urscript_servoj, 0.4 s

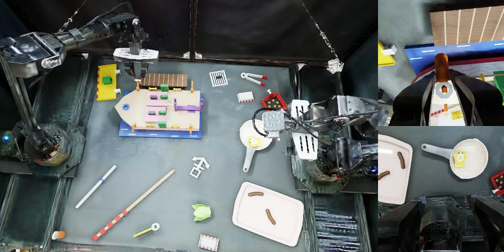R joints -5 -39 34 1 83 -4, 13 -276 233, 1 17 -99, 100 1 1, 57. L joints 52 23 -1 -13 83 -35, 271 195 87, -35 0 -94, -1 -100 1, 18. Camera -208 -18 899, 35 2 -94, 6 -100 0
servoj([-0.0900, -0.6737, 0.6021, 0.0132, 1.4530, -0.0748]) # right
rq_move(23) # right
servoj([0.9072, 0.4075, -0.0237, -0.2254, 1.4425, -0.6138]) # left
rq_move(181) # left

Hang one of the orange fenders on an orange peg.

rq_move(20) # right
servoj([0.8930, 0.3914, 0.0193, -0.2327, 1.4135, -0.6204]) # left
rq_move(235) # left
